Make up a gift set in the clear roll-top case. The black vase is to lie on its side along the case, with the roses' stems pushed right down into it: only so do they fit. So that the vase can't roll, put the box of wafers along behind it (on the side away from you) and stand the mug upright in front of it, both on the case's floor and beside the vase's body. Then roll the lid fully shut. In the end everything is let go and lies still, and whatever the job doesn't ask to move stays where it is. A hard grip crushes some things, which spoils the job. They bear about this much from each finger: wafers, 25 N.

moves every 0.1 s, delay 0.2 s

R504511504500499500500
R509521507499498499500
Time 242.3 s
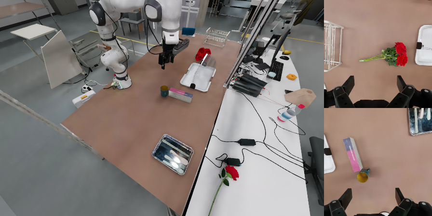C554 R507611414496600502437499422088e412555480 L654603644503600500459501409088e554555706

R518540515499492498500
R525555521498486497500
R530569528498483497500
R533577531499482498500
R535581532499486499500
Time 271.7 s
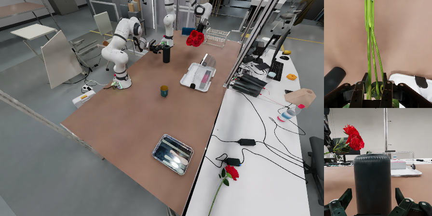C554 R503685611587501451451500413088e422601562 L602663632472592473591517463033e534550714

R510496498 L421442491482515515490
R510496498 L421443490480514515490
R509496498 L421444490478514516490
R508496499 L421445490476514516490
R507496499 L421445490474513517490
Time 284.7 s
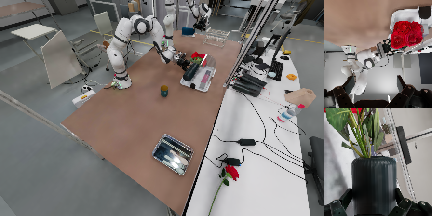C554 R582689517582527449507407463087e453584520 L604639635452534419586500449088e541550719

R528513487496502501490
R528511487497502501490
R528510487497502501490
R528509487497501501490
R528509488
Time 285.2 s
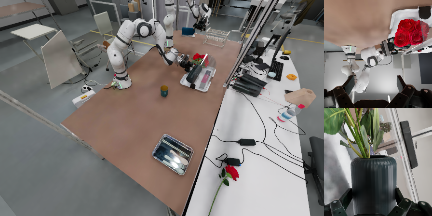C554 R589691513581524446504406465087e457590520 L604639635452534419586500449088e541550719

R525513491497498503490
R523516494496496506490
R519520496495493510490
R516523498493491512490
R513523498494491513490
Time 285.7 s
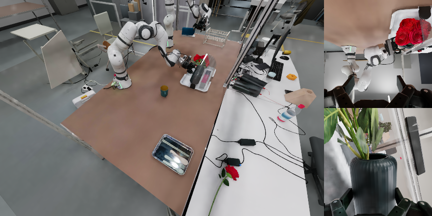C554 R595692510581523447506406468086e460594519 L604639635452534419586500449088e541550719

R511523498494491514490
R510521498495492514490
R510520498496492513490
R509519498497492513490
R508519499497492513490
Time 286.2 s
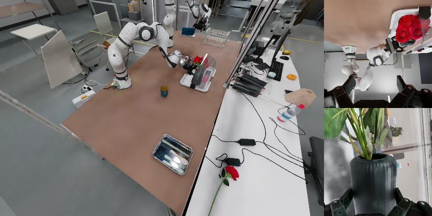C554 R597696509582531453521406474086e462595516 L604639635452534419586500449088e541550719

R507518498497493513490
R507517498497493512490
R506515498498495509490
R506513499499497507490
R505512499499498505490
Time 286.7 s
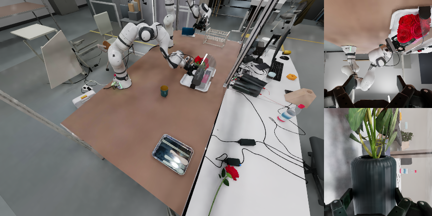C554 R598699509582540459534408479085e463595513 L604639635452534419586500449088e541550719

R505511500499499504490
R505511500500499504514
R505511500500499504500
R505511500500499503500
R504510500
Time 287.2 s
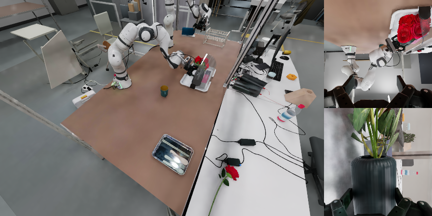C554 R599700509581542460536409480086e463595512 L604639635452534419586500449088e541550719

R502508499
R500505500
R498503500
R498503499
R498502499
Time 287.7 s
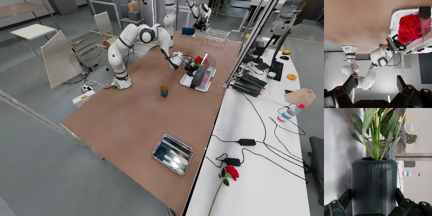C554 R600702509581543460538410481089e464597512 L603639635452534419586500449088e541550719

R498502499
R498502499
R498502499
R498502499
R498502499
R498502499
R498502499
R498502499
R498502499
R498501499
R491497502 L499509491
R485494505 L497518483
R474487510 L496536465498497502460
R463480515 L496552451497494503460
R449471517500501502500 L493567439497489504460
R439461517500501503500 L491575433498486505460
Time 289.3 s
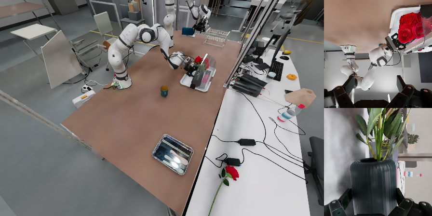C554 R598703511580545461540411480089e463595512 L602642631453532418587499450079e543551717

R426459502502499510500 L489578431504481502460
R417460486503498518500 L488578432510478499460
R408464470504496524500 L485575434517476496465
R404466460505494527500 L481570436522476495481
R403469454505493526460 L480566439523479495493
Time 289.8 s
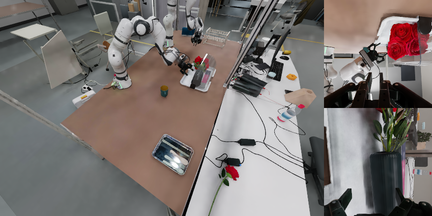C554 R577700514573558464553419475089e453581510 L598668605473532409596502473013e552555705

R403472453505492525460 L481564441523483496500
R404475454504491523460 L489560443516489497500
R408477457503491521472 L497560445510494498500
R429480470502492514488 L506548461505497499500
R434480472501492512500 L518545470503498499500
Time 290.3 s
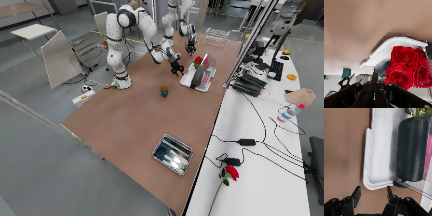C554 R546695497549583475579445474053e435564497 L588689584497554416600500497000e551559690

R450482483500493508500 L518531481503499499500
R448482478500492509500 L522528480
R456483482500493507500 L517519485
R446481469501490509500 L518519484
R436479458501488511500 L520520484
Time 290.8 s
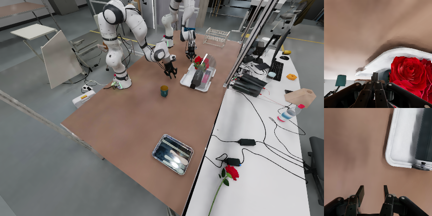C554 R526693486536591481589460478044e420556491 L591701575498556417600501498000e558568679

R429475444501485514500 L523518485
R425472434502483515500 L525516487
R435469432503482516500 L525513489
R447469437505482516500 L525511491
R466475451507483515500 L525510492
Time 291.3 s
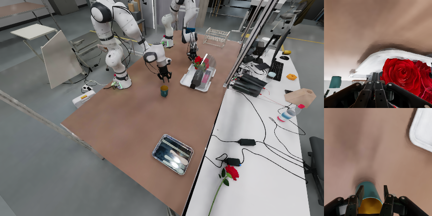C554 R507689465521597487597477490044e406553488 L597704570500556417600500500000e562572676

R482480460507485514500 L524510492
R495490472506487512500 L523510491
R501498480505490510500 L522510491
R504503491503493507500 L516511493
R505504497501495505500 L511511495
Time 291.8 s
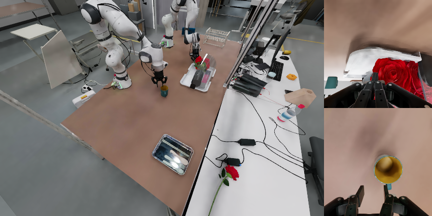C554 R494682444506600498600495505044e397552484 L605704568500555417600499499000e565575675

R504502502501496504500 L507511496503501501500
R503499504501496503500 L504510497503501501500
R502496504501497502500 L504509497
R502495503501497501500 L504508497
R502496502 L503507498
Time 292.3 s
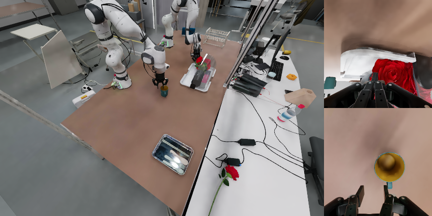C554 R494684442501600499600499508044e403553484 L608705567499556417600500499000e566577674

R501497501 L501505498
L499503499
L498501499
L498499500
L498499500
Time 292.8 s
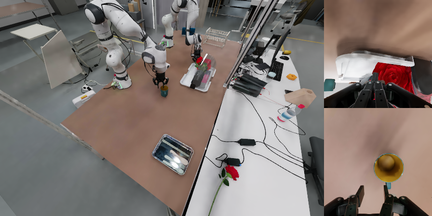C554 R495683443500600500599500510044e403553484 L609707567499557418600500499000e567578673

L499498500
L499498500
L499498500
R499506507 L500498500
R498512512 L501498499
R498522520 L502498499
R498530526 L503498498
R499536523 L504499498
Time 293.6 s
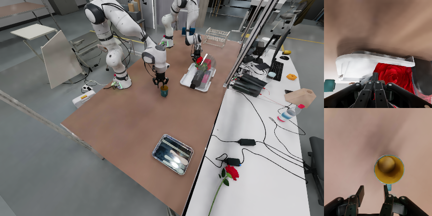C554 R495684444500600500599500511044e404553484 L609707566499558418600500499000e567578673

R500539518 L504499498
R501536509 L505500498
R501534503 L505501499
R502528501 L505501499
R502524500 L505502499
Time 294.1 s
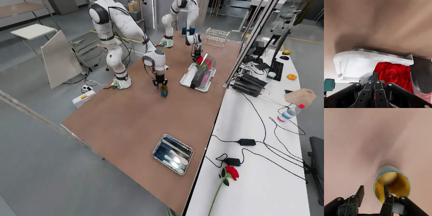C554 R494695451500600501599500511044e409554485 L610707566499558418600500498000e567578673

R502516501499499500460 L505502499
R502510501499499499460 L504502499
R502506501499499499460 L504502500
R503504501499499499472 L503501500
R502504501499499499488 L503501500
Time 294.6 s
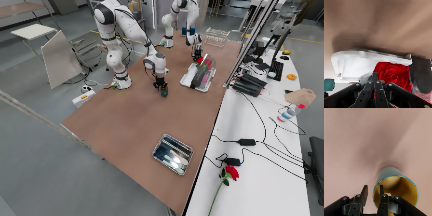C554 R494701451499600500599501511021e415555485 L611707565499558418600500498000e567579672

R500505502499500500494 L503501500
R499506502499500500495 L502501500
R499506502499500500495
R498506501
R497506501
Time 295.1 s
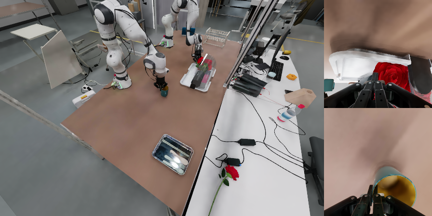C554 R495701451500600500599500511006e415555485 L611707565499558418600500498000e567579672

R497506501
R497506501
R497495500 L495498506
R496484500 L490497510
R506469509500502501495 L483495517
R515455517500504501495 L476492524
R535451533500511500495 L475481533
